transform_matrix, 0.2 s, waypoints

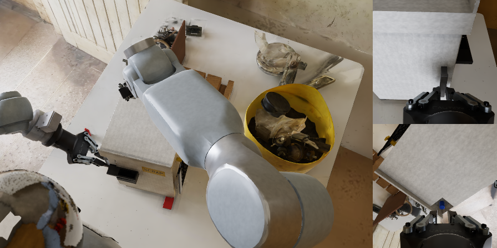R 448 139 306, 25 43 -87, -86 51 1, 21. L 301 152 116, 18 -68 -71, -97 -25 0, 12. Camera 43 -229 1156, 40 22 -89, 47 -88 0
right matrix: -0.448 -0.858 0.250 0.448 -0.743 0.513 0.429 0.139 -0.497 0.006 -0.868 0.306; gripper: 0.021
left matrix: 0.174 -0.968 0.179 0.301 -0.686 -0.249 -0.683 0.152 0.706 -0.004 -0.708 0.116; gripper: 0.012

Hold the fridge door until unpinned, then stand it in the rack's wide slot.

right matrix: -0.448 -0.858 0.252 0.448 -0.743 0.514 0.429 0.139 -0.497 0.005 -0.868 0.306
left matrix: 0.173 -0.969 0.176 0.301 -0.686 -0.247 -0.684 0.152 0.707 -0.003 -0.707 0.116; gripper: 0.000
